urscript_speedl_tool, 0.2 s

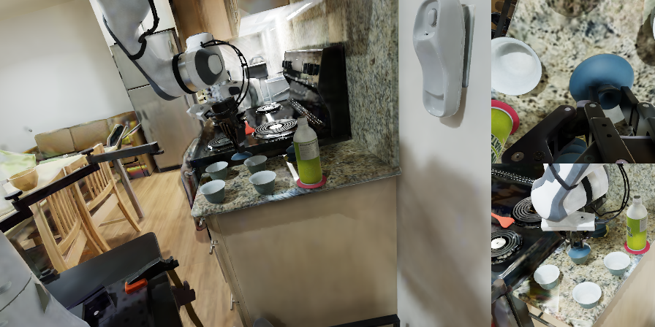R -85 275 794, 8 100 5, -48 -1 88, 27. Camera 393, -9 38 92, 97 23 0

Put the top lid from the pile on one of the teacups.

speedl(in_tool([0.256, -0.015, 0.034, -0.08, -0.01, -0.50]), a=5)
rq_move(255)
